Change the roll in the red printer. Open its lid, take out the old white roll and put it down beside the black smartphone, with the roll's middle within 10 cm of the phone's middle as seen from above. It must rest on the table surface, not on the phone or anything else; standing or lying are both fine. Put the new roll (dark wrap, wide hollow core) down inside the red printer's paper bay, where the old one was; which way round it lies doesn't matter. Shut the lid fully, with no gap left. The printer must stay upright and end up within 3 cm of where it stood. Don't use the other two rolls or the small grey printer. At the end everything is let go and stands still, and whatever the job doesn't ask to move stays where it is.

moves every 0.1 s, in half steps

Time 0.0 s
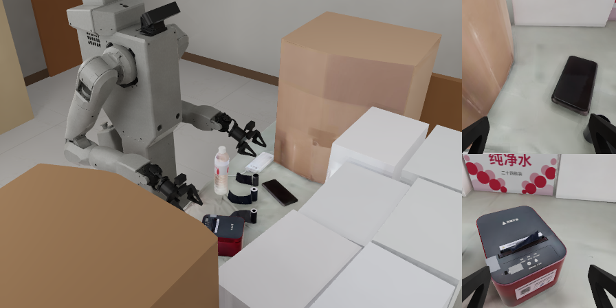C535 R464794579576532444441497419089e337787676 L534800686577539449444503417089e400786771

R503498500493494505500 L493504490503502505492
R507494500486486508500 L486508480507504510492
R513490498475476513495 L472520456511506519473
R512490496475478513495 L482508464506504513479
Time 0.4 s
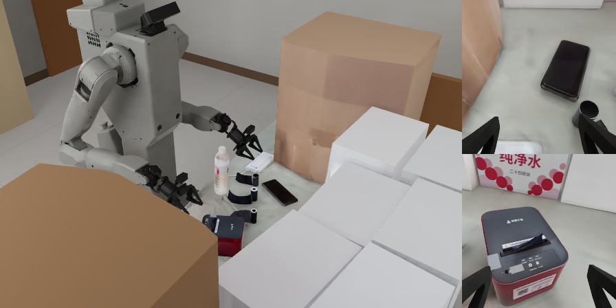C535 R465793579579532447448488415087e334787671 L531804683572548450442502419070e401786771

R514490495473476517500 L478512455508506514489
R512488496476478512500 L487508475507502510500
R516486498473474514495 L479518463508504511500
R511490495473476514495 L489510474505502507500e515506494
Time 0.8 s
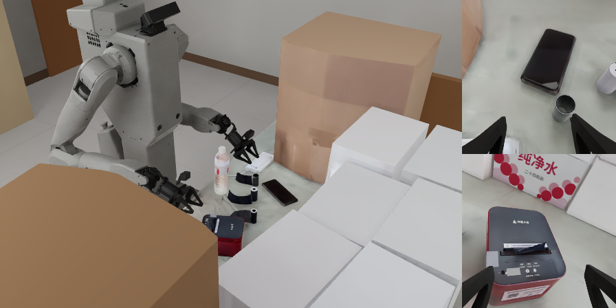C535 R467792579584531456466467412081e326785655 L526807676565557450438501421058e404788767

R517488496470472516500 L482520464507502510500e516508488
R515488497473476514500 L487514475503502508500
R518488497470472516495 L491512480502502503496
R514488495473476514495 L496504491
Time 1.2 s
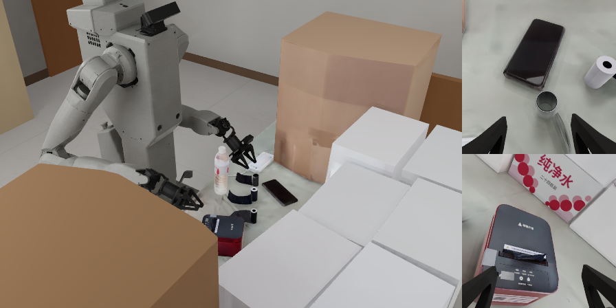C535 R470791579588533465485449415076e322781638 L524810671562561450437500422056e406789766

R517486496470472516500 L494506487502500503500
R514486495472474515500 L496506491
R518488497469470519494 L500500493e511502505
R514490495474476516494 L503496498e510500510
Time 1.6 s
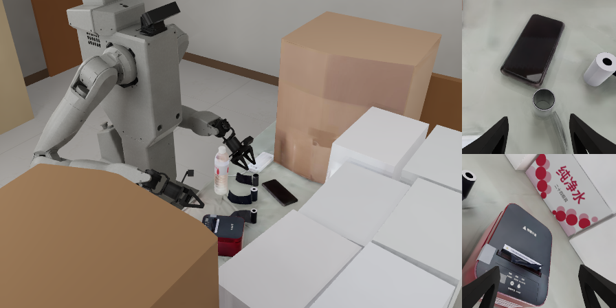C535 R473789579589538475507434426070e320775622 L523811670561562451437499422054e406789765

R518488495471472518500
R514488492474476516500
R522492497472470522494
R518492490475476520494
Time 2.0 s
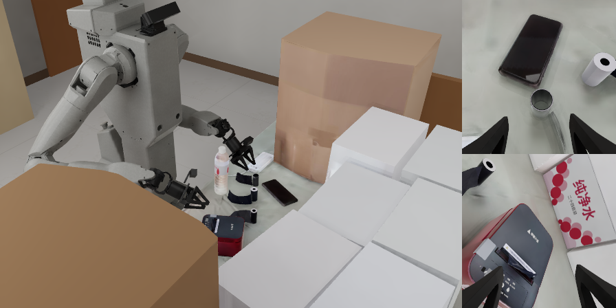C535 R476789580587546484529425441064e321769607 L523811670561562451437500422054e407789766

R522490489475474523500
R520486483477480519500
R523496494482478523500
R524494488483482522500 Le508500511
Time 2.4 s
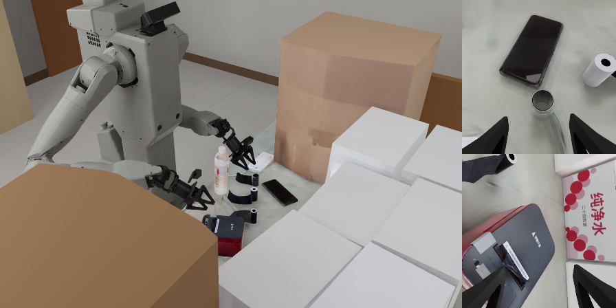C535 R479790580581558490548424456062e327763593 L523811670561562451438500422054e407789766

R525496490483480524500 Le508500511
R526490484482482523500
R527492483484484523500
R527496483487486526500
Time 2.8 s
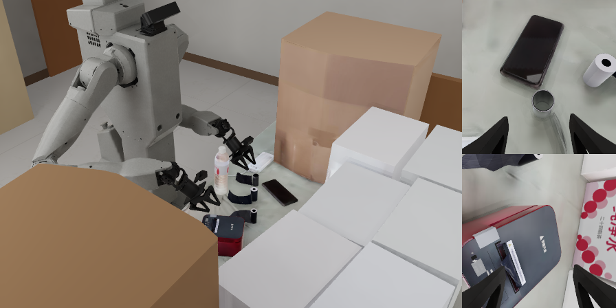C535 R483792579570571494567432470062e336760584 L523811670561562451437500422054e408790767

R530498486490486524500
R531496485488486528500
R531496485488488525500
R532496490492490523500
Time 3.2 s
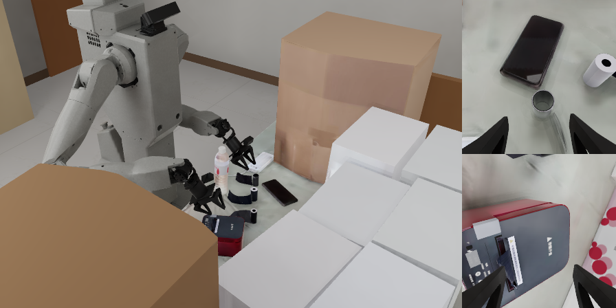C535 R486794577555583495581445480062e348759578 L523810670561562451437500422054e408790767

R535498490494492523500 Le509500513
R527498490494494519500 Le509500513
R524494493495496513500
R520494493495496511500
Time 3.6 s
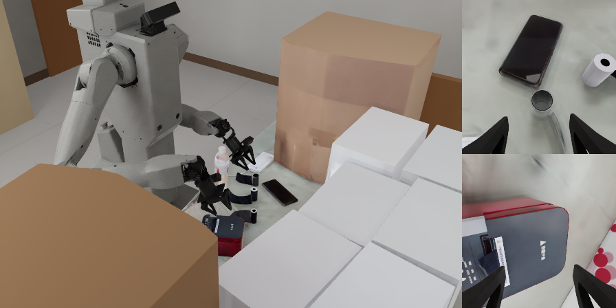C535 R491794576545589494588454485062e359760576 L523811670561562451437500422054e409789769

R508500497499496508500
R507498495
R502498499
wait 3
R497510500501500504500 L504512495
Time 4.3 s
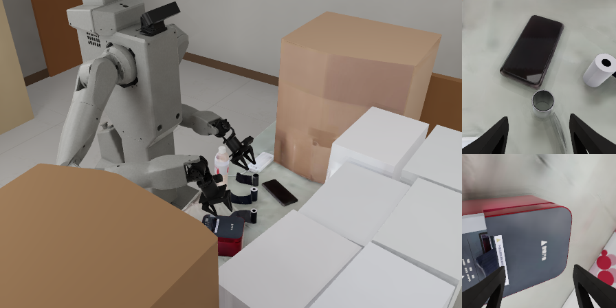C535 R492795576541591494590458486062e362760575 L523811670561562451437500422054e410790769

R496520501500500507500 L508522490
R493532505501500509500 L513536484
R493536505500500507500 L517544478
R494534502 L517538478
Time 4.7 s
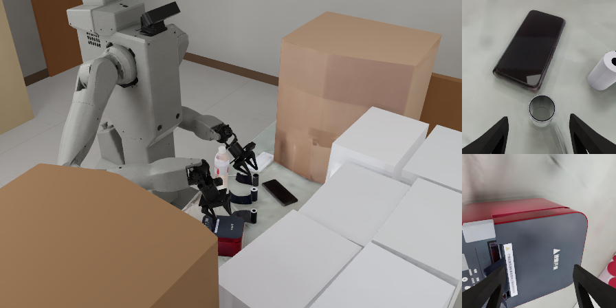C535 R490800576537593495592463486062e362761576 L526818667561562451437500422054e412791767

R496532501 L515530482
R500530500 L514522485
R501534502 L514520485
R502528503 L512518486e520504498
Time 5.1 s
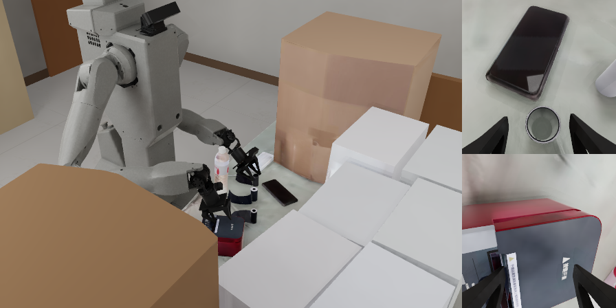C535 R491805576537593495592463486062e362762577 L529822665561562451438500422054e415792764

R502524503 L511516488e519504499
R501516502 L506508491500500500495
R501512502 L504504499500500500495
R501506502 L501502502500500500492
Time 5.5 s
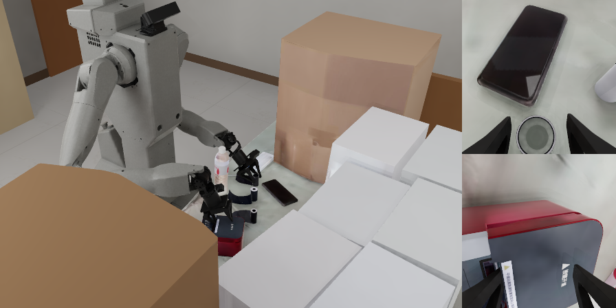C535 R492807576538593494591462486062e363763578 L530823663561562451437500422048e417792764

R503504500 L498502501500500500492
R507498500 L498502501500500500492
R507494500 L498502501500500500492
R510484500 L498502501500500500492
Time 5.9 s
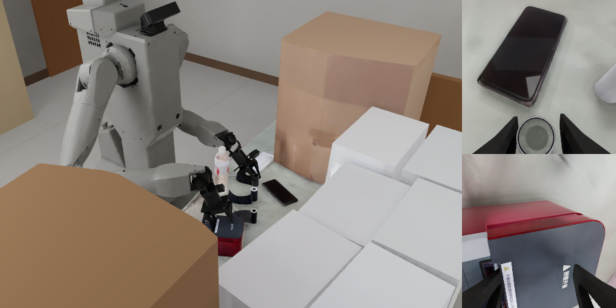C535 R492807576536593495592464486062e364763578 L530823662561562451437500422035e417792764

R513476501 L498502501500500500492e508500511
R523462498 L498502501500500500492e511500512
R531454495 L501500502500502500492
R543450494 L500500500500500500492
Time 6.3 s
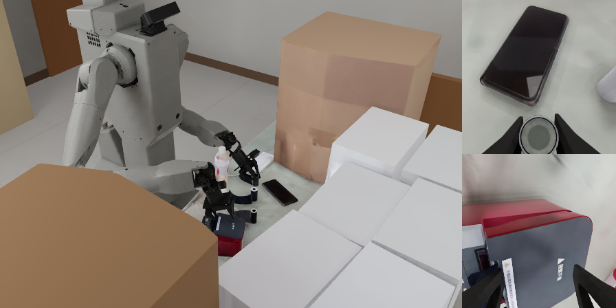C535 R493803576533594495593467486062e367763577 L530823663562562451438500422028e418792765

R550450494500500493500 L500500500500500500495
R557454494499500491500 L499500498500500500495
R560458492499502491500 L499500498500500500506
R564468489499502491500
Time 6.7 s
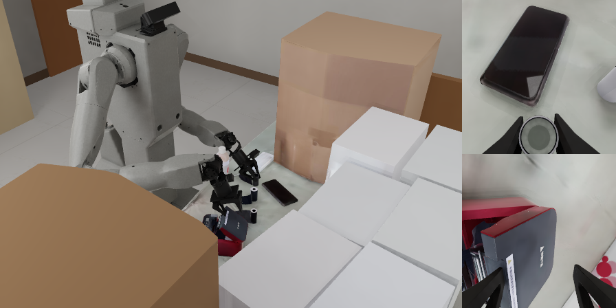C535 R502793574535594495593465486062e377762576 L530823663562562451438500422028e418792765

R565482491498500494500
R556496492
R550506494
R541510496 Le510500510
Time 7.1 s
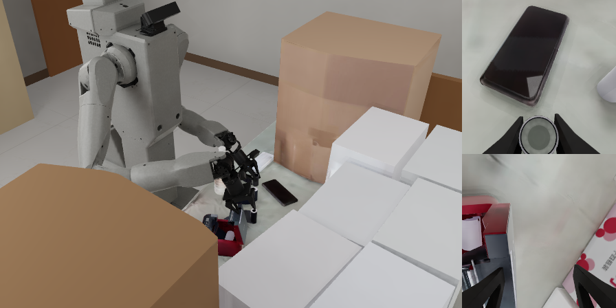C535 R514790572538592494591461486062e386762577 L530823663562562451438500422028e418792766

R530514498 Le511500512
R513502501
R500488503
R477482502
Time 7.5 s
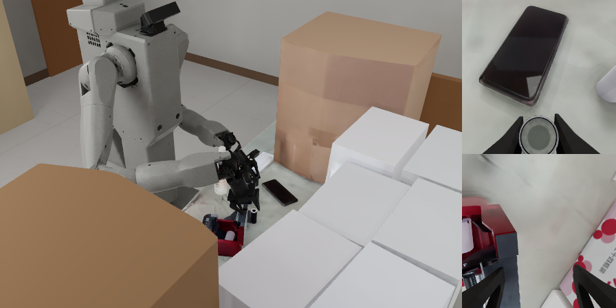C535 R516790573537593495592463487062e389762577 L530823663562562451438500422028e419792767

R461482500
R432492494
R406510488500502500500
R407526490500502500495
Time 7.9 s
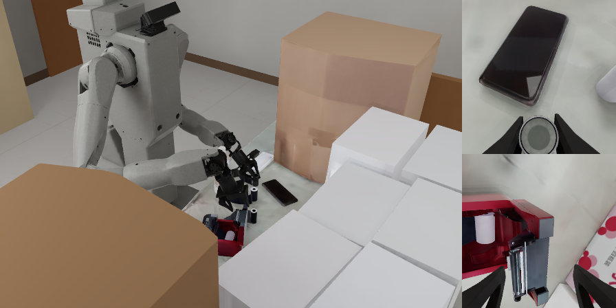C535 R504788573538592495591461487061e378761575 L530823663562562451438500422028e420792767

R419530493499502498495e408486487 Le511500512
R448524495499502498492e435486492 Le514500512
R466514497499500498492
R484506499500500500492
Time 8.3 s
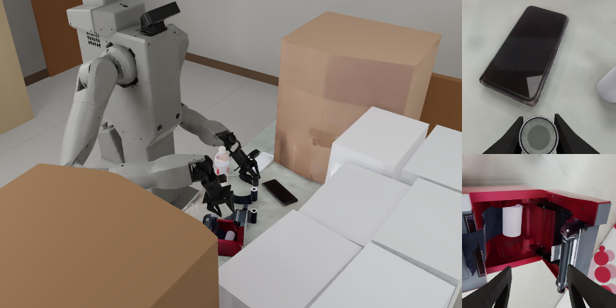C535 R495792571539592494591460486049e366759573 L530823663562562451437500422028e421792768

R493502500502500499494
hold
hold
hold
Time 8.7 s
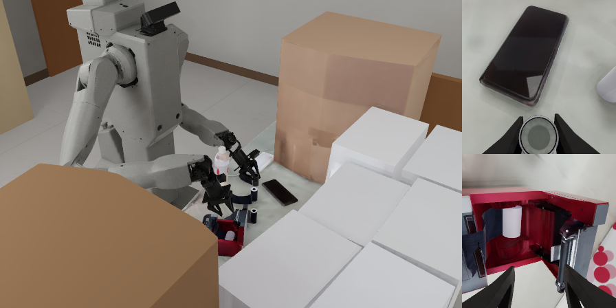C535 R495792572540592495591460486044e366759573 L530823663562562451438500422028e421792768

hold
hold
R498510501500502503500 L501488502498498504500
R497522502500502507500 L501476502496496508500
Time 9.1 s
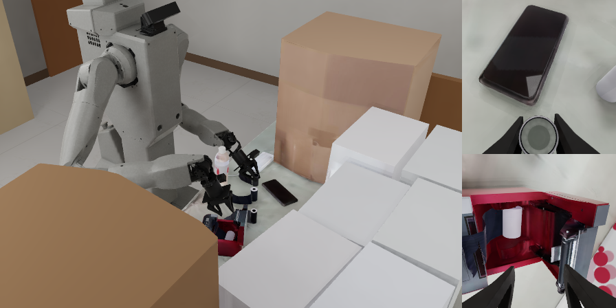C535 R494793572539592495591460486044e366759574 L529823663561563451438499422028e421792767

R497548502502502513500 L503444500492490513500
R497570500502502520500 L508414501487484516500
R506580501503500522500 L518406480487496516500
R516576501504500519500 L528412463492512516500e599512499
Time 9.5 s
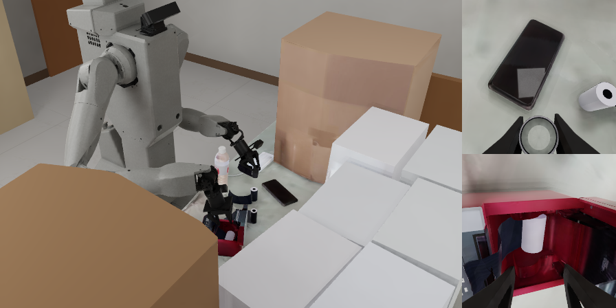C535 R493807572526596496595474484044e370762576 L530810661555567449442486420028e421793761

R518566497503500518500 L550432445500536510500e738488592
R516560498503500518500 L568444440511556505500e829448633
R514548500502500513500 L588450409515572504500e890410612
R515540497500500507500 L604450373517586507500e936370574
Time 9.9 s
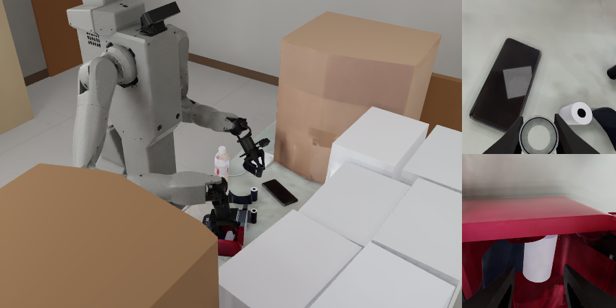C535 R495819572516599498597484484044e378765579 L533804653544567441431483429028e443793766

R510534498 L630452340519574506500e931362507
R508532497 L653456314521564505500e913356447
R506528498 L668470291521546505500e873364387
R503526500 L680482266521530505500e836370334
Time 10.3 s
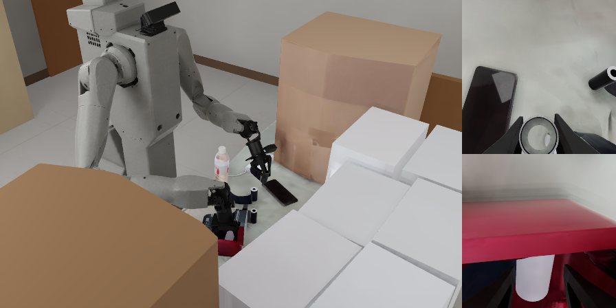C535 R497824571516599498597484484044e380766580 L538802638534568435421483441028e466790765

R500516500501500502495 L687498256518516495500e798374312
R500510500500500500495 L695510245514506485500e766378293
R498506501500500500491 L696528247509496471500e728386288
R500502503500500500491 L696546250506488459500e690396283
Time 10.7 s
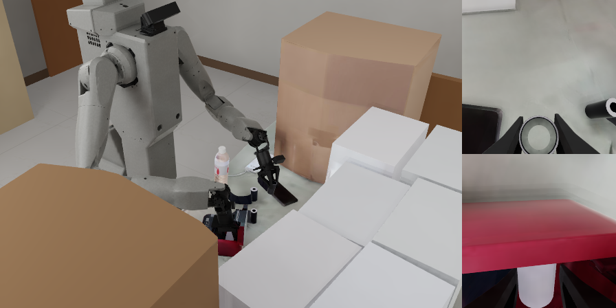C535 R497825571515599498597484484034e380766580 L545805622531569434418484445028e482785754

R500502500498500501491 L681564275502486457500e655408296
R500502500498500501491 L665580300502486457500e622422312
R500502500500500500495 L638576334501488463500e593434337
R501500502500500500495 L613568372501490467500e569446366
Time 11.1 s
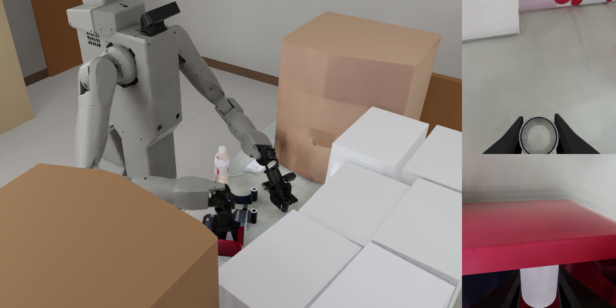C535 R497825571515599498597485484031e380766580 L558815604540566436419492441028e493780740

R500500500500500500495 L589554411502492474500e546460399
R501500502500500500505 L561540445500496483500e526474433
L527518476498498494500
L502504489
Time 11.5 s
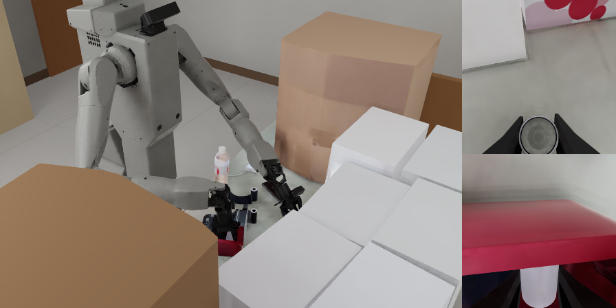C535 R497825571515599498597485484031e380766580 L567821595548562437421500439028e498776728

L496510498500500500525
L497506500502500499525
L497500500500502500517
L498498497
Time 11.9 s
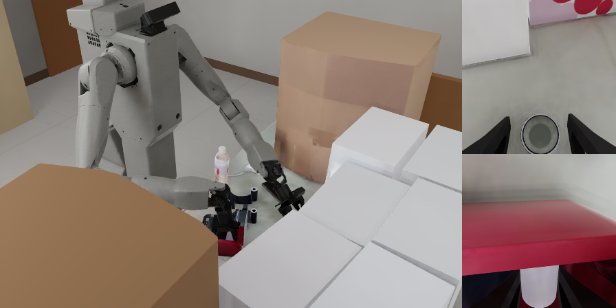C535 R497825571515599498597485484031e381766580 L568823596548562438421500439051e498776728

L500496497
L498496497
hold
hold
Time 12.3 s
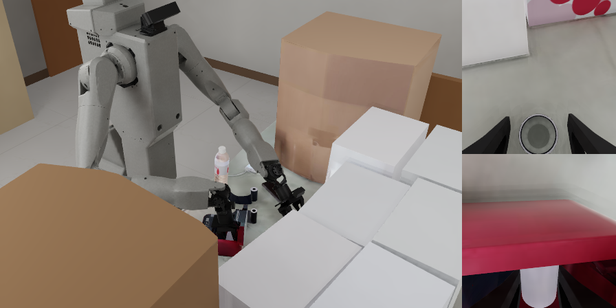C535 R497825571515599498597485484031e381766580 L568823595548562438421500439051e498776728

hold
hold
R498488501 L497488502
R497474500499500496500 L495476506
R494444499498500490500 L489454515500502500500
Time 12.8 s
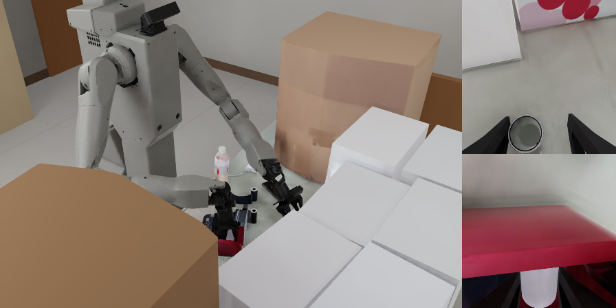C535 R498822573517598498597483484031e379766580 L565819594546562436419500441051e498776729

R490420497497500485500 L490438527500504500500
R478400489496500476500 L492438547499502498500
R473390492494500470500 L493442559498500497500
R475410520496492473500 L488458594497498495500
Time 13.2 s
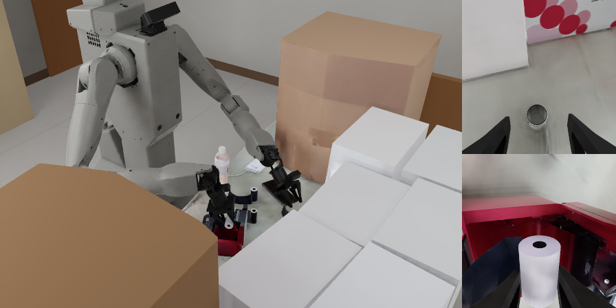C535 R496803573535594495593465486031e370762576 L563805602546559434418500442051e499776741

R481438543496484481500 L486472622494498495500
R502468587499472488500 L489478647494496495500
R519482617500462493500 L490482659494492495500
R549494629500456493500 L486480650495490493500
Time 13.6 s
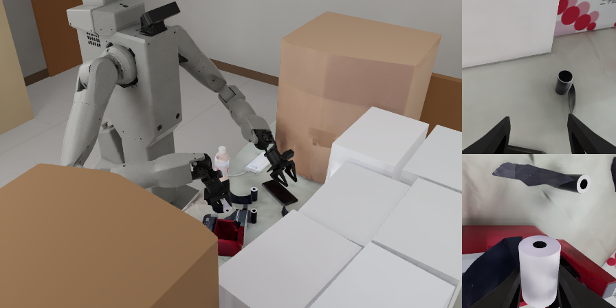C535 R496799591541591503591459505031e367762576 L561798627551553433420500439051e496775765

R544492577501472494500 L481488599498494497500
R561486572501474492500 L478492591499494498500e464492584
R539490538499484496500 L487492565497494500500e469498556
R565502554499478496500 L480478580495492496500e464490574
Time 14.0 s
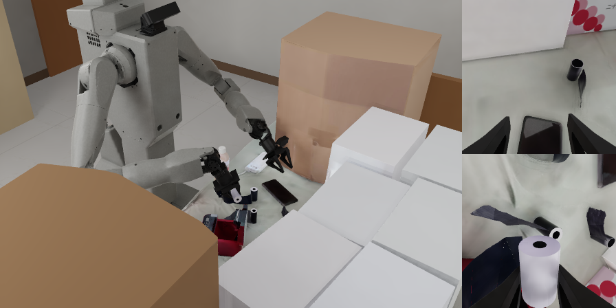C535 R505799604543590511588456520031e377766580 L558793642555549433423499436051e491773781

R551498538499486496500 L480494573499492498500
R577500558501480494500 L478502584500490500500
R553492536501486494500 L482494569500492500500
R574504546499480496500 L480484575499490498500
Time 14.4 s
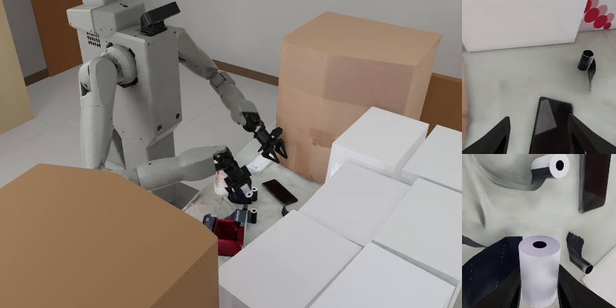C535 R517800615543589517584454530031e388769584 L555791656560548436427500432051e485770793

R551498535501486494500 L484492560499492498500
R572506547500482497500 L481496570499490498500
R553496536500486497500 L479500554500492500500
R560518536497488502500e567508536 L479496561500492500500e467480550
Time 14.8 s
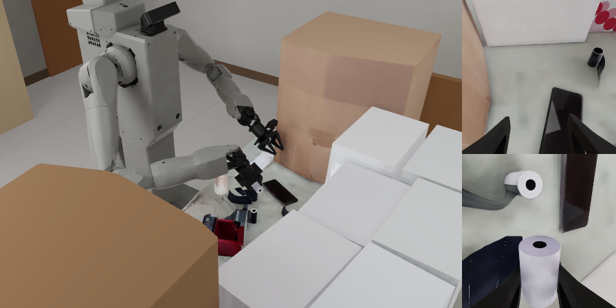C535 R527803623542588522579453538031e400770589 L552788668564546439431500428051e481765804

R570526551495488503500e581508548 L482492564500492500500
R568546548494492509500 L488492555497492500500
R556542556494494512500 L483506539
R538524530496498508500 L490508517
